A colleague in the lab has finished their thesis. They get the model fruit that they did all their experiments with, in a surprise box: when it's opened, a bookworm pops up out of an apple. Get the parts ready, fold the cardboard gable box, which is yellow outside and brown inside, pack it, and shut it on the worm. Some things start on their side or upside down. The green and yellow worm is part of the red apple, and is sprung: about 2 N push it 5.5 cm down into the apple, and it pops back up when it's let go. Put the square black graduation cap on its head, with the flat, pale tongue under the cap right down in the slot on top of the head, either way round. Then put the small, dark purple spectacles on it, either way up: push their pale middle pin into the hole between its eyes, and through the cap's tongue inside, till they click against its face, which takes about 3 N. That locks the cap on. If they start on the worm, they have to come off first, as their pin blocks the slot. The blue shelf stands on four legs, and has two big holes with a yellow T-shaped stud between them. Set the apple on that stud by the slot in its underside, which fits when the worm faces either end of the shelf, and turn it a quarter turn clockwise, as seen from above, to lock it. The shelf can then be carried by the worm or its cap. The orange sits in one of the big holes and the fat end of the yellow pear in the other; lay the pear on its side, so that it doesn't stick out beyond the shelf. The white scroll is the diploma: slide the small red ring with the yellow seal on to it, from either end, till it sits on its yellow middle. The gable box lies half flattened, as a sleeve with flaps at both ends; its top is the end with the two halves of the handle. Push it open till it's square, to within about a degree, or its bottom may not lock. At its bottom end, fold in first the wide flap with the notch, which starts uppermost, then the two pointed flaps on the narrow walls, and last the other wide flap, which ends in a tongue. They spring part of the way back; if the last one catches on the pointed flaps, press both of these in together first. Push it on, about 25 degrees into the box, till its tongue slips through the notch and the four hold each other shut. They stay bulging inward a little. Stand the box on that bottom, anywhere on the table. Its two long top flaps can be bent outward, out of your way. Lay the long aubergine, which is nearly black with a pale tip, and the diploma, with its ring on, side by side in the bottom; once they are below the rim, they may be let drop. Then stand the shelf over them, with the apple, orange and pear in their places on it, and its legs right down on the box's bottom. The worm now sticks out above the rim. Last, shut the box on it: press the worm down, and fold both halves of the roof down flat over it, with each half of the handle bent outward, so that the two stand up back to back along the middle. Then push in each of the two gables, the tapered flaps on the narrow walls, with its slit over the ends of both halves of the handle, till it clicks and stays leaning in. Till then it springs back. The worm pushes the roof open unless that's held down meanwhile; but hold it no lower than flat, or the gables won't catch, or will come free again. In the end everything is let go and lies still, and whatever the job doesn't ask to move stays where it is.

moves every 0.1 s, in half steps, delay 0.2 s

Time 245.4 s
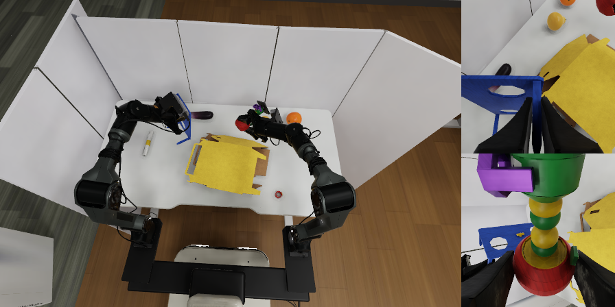C563 R512696384428547552541588478057 L460686385560568541553504415008

L589460438463502436493
L593462436461504438493
L593462434459506438493
L577466444463508448493
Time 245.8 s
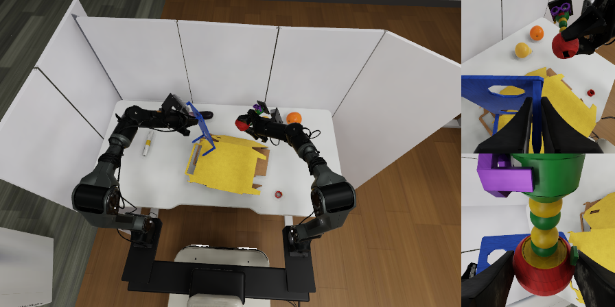C563 R512696384428547552541588478057 L473682376580552531551470419008

L562468455470506457493
L537474470483504473493
L521482481489504484493
L512488489496502492493
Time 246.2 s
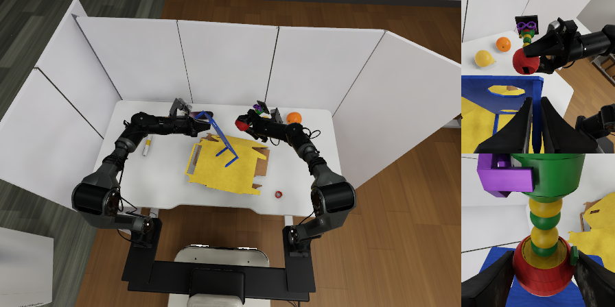C563 R512696384428547552541588478057 L483679370590537522540447426008

L510488490498504494493
L510488492498504494493
L508488492498502494493
L508490494
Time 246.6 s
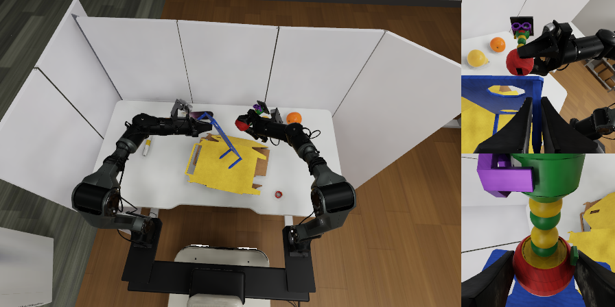C563 R512696384428547552541588478057 L483679369591535522539445426008

L504494496
L502496496
hold
hold
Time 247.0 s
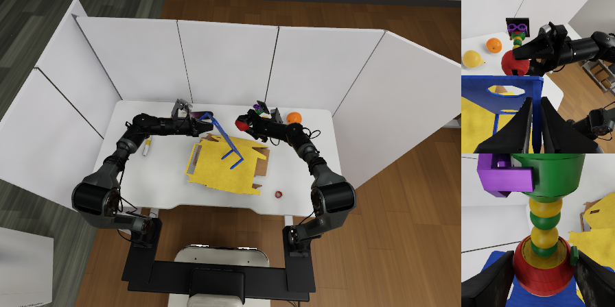C563 R512696384428547552541588478057 L484678368592534521538443427008

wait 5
R486506491
R469512481
R461514476
R461512478
R469508481
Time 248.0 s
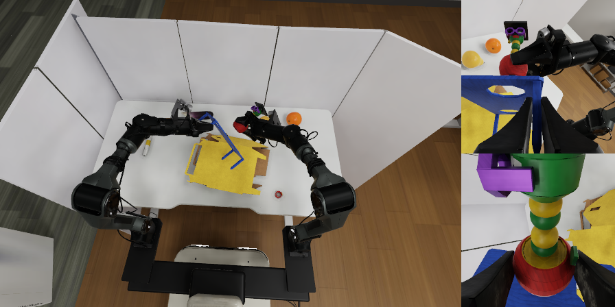C563 R508698381428547551542588478057 L484677368592534521537444426008

R475506485
R486504491
R494500496
hold
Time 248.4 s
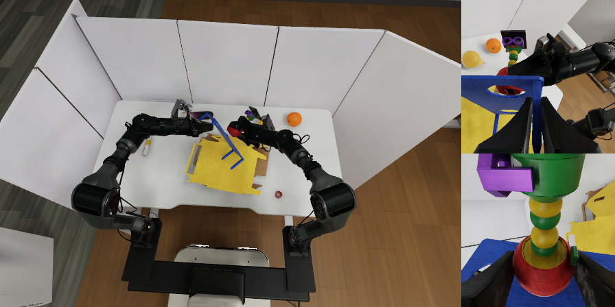C563 R504699378428547551542588478057 L484677368592534521537444426008

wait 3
R498500498
R496500496500500498490
R494502494
R494502496
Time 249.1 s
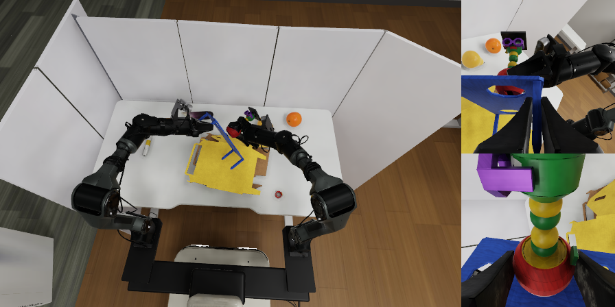C563 R503699378428547552542588478057 L484677368592534521537444426008

R494504496
R496506496
R496506494
R498504494
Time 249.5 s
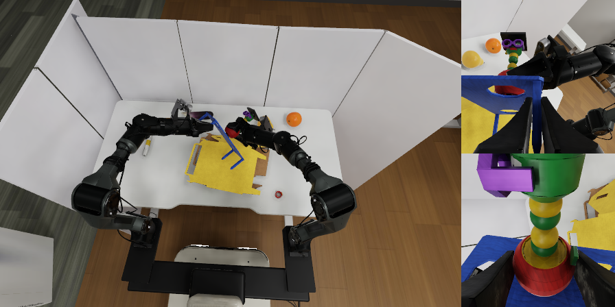C563 R502699377428547552542588478057 L484677368592534521537444426008

R496502494
R494504496
R492504494
R490504492
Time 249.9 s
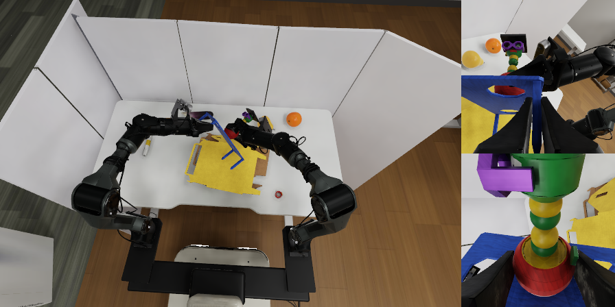C563 R501699377429547552543588479057 L484677368592534521537444426008

R490504490
R490504492
R492504494
R492502494
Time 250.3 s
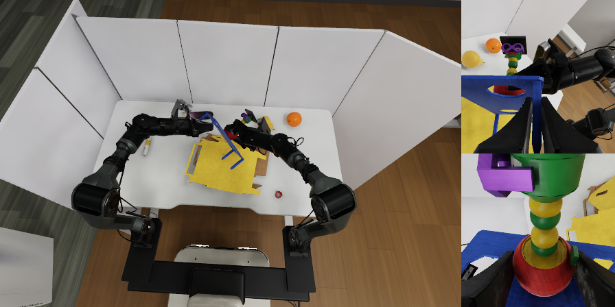C563 R500700376429547553543588479057 L484677368592534521537443427008

R494502494
R494502494
R494502494
R492502494
R494502494
R496502496
R496502496
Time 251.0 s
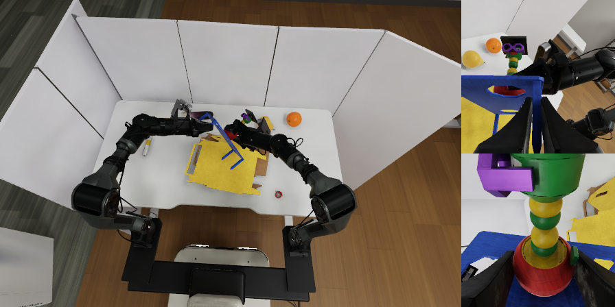C563 R500700376430547553543588478057 L484678368592534521538444427008

R496502496
R496502496
R496502496
R496502496
R500500500
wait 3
R500500500498500498490 L504498496504500504493
R500502500 L506498494508498506493
R500500500494502494490 L511498487517496511493
R502500502494504492490 L513498483523492515493
R500500502492504490490 L515500479525490519493
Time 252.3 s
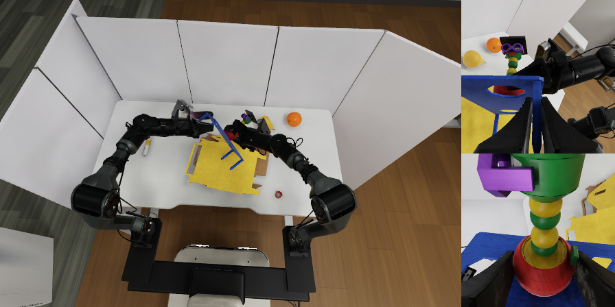C563 R500700376430549553543587476057 L485677367591536522539448424008

R500500502492504490490 L517500479525490519493
R500500504490504492490 L517502481525490519493
R500500504490504492490 L515504483525490519493
R498502504490504492490 L517506483525490517493
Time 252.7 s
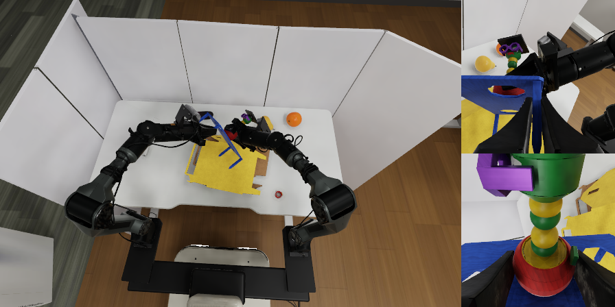C563 R500700376433555551546584471057 L488677363586541531547463419008

R498502504492504490490 L517506483525490519493
R498500506492504490490 L517508485525490519493
R498500506492504492490 L515506485527490519493
R496498506492504492490 L515506487529490517493
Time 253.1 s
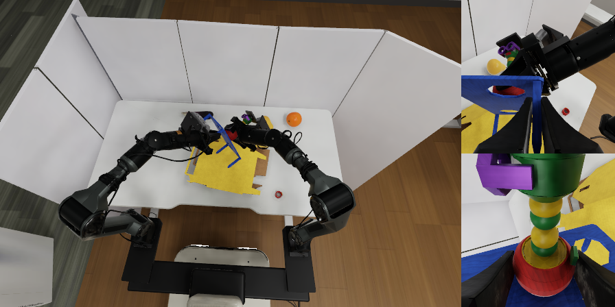C563 R500700375437561547550579464057 L491678359580545540553479418008

R496496506494504492490 L517508487529492517493
R498496508494506492490 L517508487529492517493
R498494508496506492490 L520508489531492519493
R498492510496504492490 L520512489531492519493
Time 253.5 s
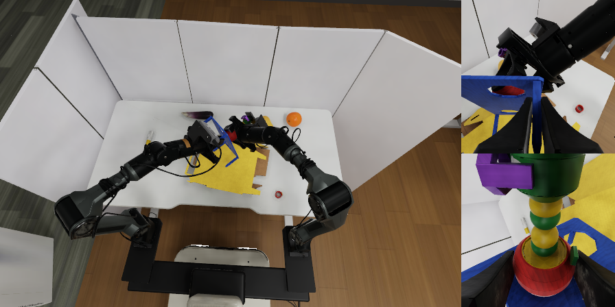C563 R500701374440568543553574457057 L494680355573548548557495418008

R499490514498504492490 L520512491533492518493
R501492514496504492490 L520516493533494518493
R503496512496506492490 L520518495531494521493
R503496512494508494490 L520520495531494521493
